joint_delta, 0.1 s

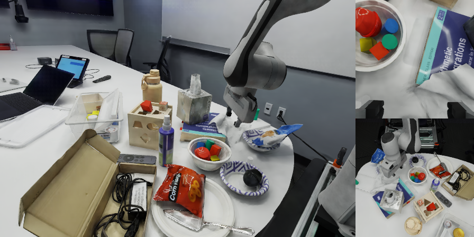R joints -1 10 -6 -155 30 170 -45, 406 -77 134, 12 6 -99, 81 -58 6, 67. Camera 81 568 459, 62 -64 -44, -70 -71 6

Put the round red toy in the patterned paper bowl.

R490499577483571545419501
